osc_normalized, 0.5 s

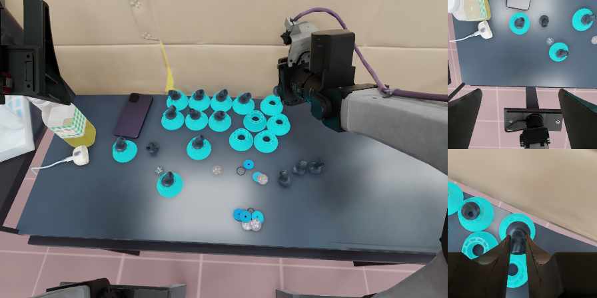R 482 -105 97, 77 30 -56, 36 -93 -1, 16. L 272 279 323, 48 1 -88, 2 -100 0, 87. Camera 71 8 578, 45 4 -89, 4 -100 -2

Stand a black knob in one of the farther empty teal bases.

[0.010, 0.015, -0.124, 0.006, 0.004, 0.005, 0.78, 0.000, 0.000, 0.000, 0.000, 0.000, 0.000, -1.00]
